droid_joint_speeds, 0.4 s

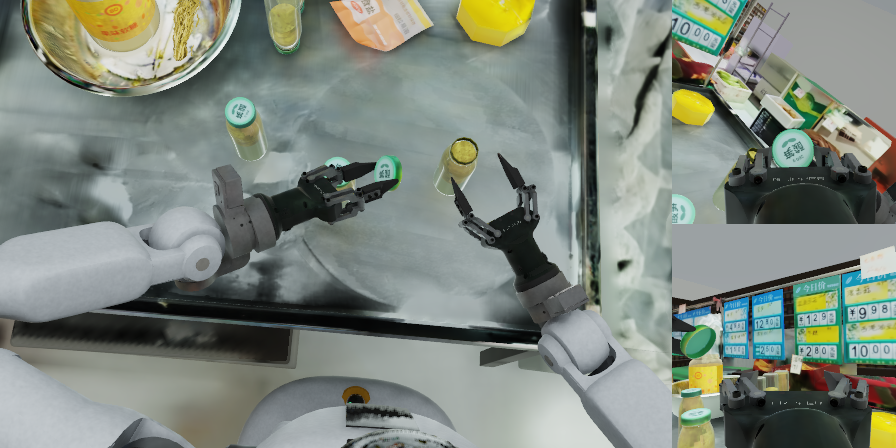R joints -78 36 -2 112 37 27 4, 459 -135 251, 83 53 14, 54 -84 -3, 80. L joints 150 22 -75 -123 -109 -17 10, 424 7 297, 49 -85 -20, -64 -50 58, 50. Camera 93 45 1263, 25 2 -97, 9 -100 0

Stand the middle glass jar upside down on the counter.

[-0.18, 0.72, -0.16, -0.38, -0.82, -0.17, 0.84, 0.22, 0.00, 0.00, 0.00, 0.00, 0.00, 0.00, 0.00, 0.91]
